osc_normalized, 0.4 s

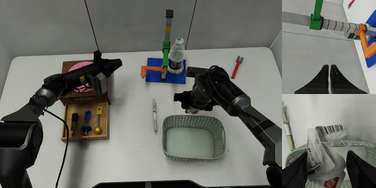R 353 -151 168, 18 4 -98, -11 -99 -6, 43. L 510 95 200, 49 -85 -18, -24 7 -97, 0. Camera 11 6 880, 48 2 -88, -2 -100 -3

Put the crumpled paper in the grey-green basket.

[-0.238, -0.011, -0.116, -0.028, 0.099, 0.033, 0.34, 0.000, 0.000, 0.000, 0.000, 0.000, 0.000, 1.00]
